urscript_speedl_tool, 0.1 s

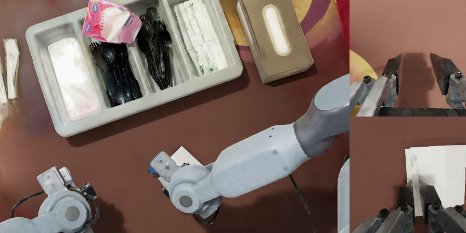R -2 1307 66, -12 98 12, 68 0 73, 8. L -229 1236 23, -9 99 15, 85 0 53, 35. Camera 1349, 0 99 17, 100 0 0

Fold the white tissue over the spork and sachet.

speedl(in_tool([-0.007, -0.006, 0.025, 0.00, 0.00, 0.00]), a=5) # right
rq_move(255) # right
speedl(in_tool([0.000, 0.000, 0.000, 0.00, 0.00, 0.00]), a=5) # left
rq_move(165) # left
